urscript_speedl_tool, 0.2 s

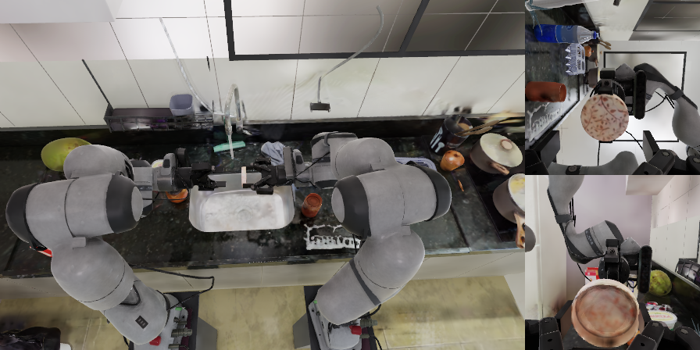R -53 882 544, -100 0 -5, -5 1 100, 70. L -121 883 542, 100 0 5, 0 -100 0, 88. Camera 1158, 1 85 53, 100 -1 0

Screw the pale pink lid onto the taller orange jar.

speedl(in_tool([0.000, 0.000, 0.000, 0.00, 0.00, 0.00]), a=5) # right
rq_move(167) # right
speedl(in_tool([0.003, 0.001, 0.091, 0.00, 0.00, 0.00]), a=5) # left
rq_move(0) # left
